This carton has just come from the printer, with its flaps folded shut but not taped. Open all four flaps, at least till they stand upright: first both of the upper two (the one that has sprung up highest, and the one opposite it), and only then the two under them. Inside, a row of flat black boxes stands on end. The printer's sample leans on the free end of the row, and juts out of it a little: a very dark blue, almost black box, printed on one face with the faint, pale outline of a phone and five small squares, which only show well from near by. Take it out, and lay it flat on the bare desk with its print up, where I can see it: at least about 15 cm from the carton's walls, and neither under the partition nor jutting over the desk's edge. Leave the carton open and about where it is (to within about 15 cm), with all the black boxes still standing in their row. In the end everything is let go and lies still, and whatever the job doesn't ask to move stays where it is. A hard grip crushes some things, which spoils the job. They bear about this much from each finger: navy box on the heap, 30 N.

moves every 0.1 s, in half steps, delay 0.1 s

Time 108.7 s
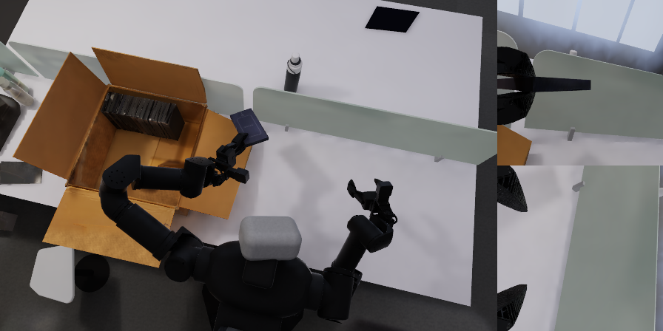C573 R607849345494560580600503505093e569840236 L489825381553538576505588453015e391751309

L555522487511512514500
L571528478511516516500
L546520485506510511500
L544522485508510511500
L550530486511512514500
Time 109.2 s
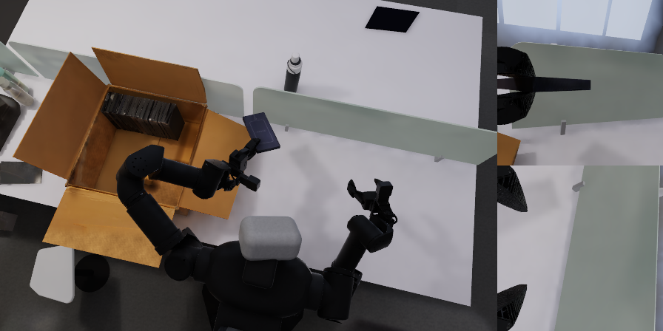C573 R607849345494560580600503505093e569840236 L501831378555538574490591461015e405750320

L563542476509516517500
L542526486508510509500
L538530485506510509500
L542542486509512513500
L553550480511514514500
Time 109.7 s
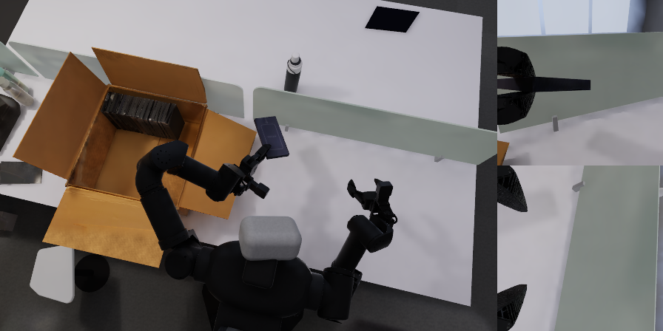C573 R607849345494560580600503505093e569840236 L512839374558539571476592470015e420753327

L534534485506508509500
L532538484505508507500
L532548488508508511500
L539562478509510513500
L528538486505508507500
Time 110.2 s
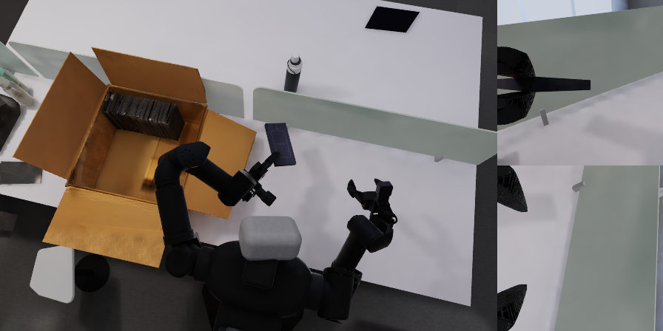C573 R607849345494560580600503505093e569840236 L521851371560540569464591479015e434761332

L524544485503508506500
L524554489508508509500e533550502
L525570481506508511500e536562499
L515548485503504506500
L518544486503506506500
